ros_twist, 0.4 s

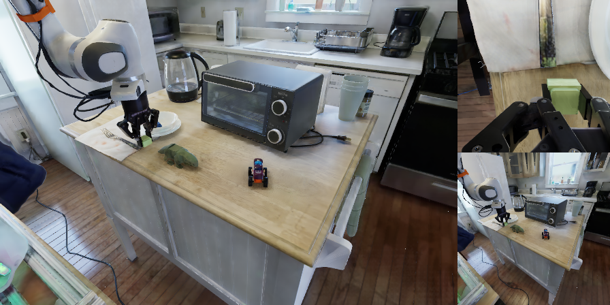R 450 47 37, 0 1 -100, 99 -11 0, 32. Camera 30 -548 431, 70 45 -55, 53 -85 -2

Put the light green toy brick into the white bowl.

twist: {linear: {x: 0.000, y: 0.001, z: -0.001}, angular: {x: 0.00, y: 0.00, z: 0.00}}
gripper: {position: 0.000}
